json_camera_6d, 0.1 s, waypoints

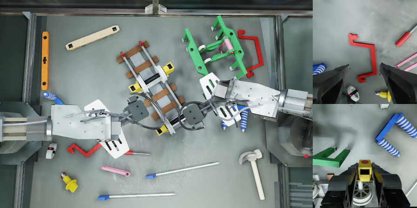R 180 -5 780, -2 11 99, 50 86 -9, 24. L -148 79 717, -16 13 98, 53 85 -2, 43. Camera 845, 1 -13 -99
{"right": {"position": [0.180, -0.005, 0.780], "rotation": [0.868, -0.491, 0.071, 0.496, 0.864, -0.091], "gripper": 0.024}, "left": {"position": [-0.148, 0.079, 0.717], "rotation": [0.836, -0.511, 0.202, 0.526, 0.850, -0.024], "gripper": 0.043}}

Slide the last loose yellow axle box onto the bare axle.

{"right": {"position": [0.164, -0.010, 0.786], "rotation": [0.859, -0.506, 0.073, 0.511, 0.855, -0.089], "gripper": 0.000}, "left": {"position": [-0.148, 0.079, 0.717], "rotation": [0.837, -0.511, 0.197, 0.526, 0.850, -0.027], "gripper": 0.043}}
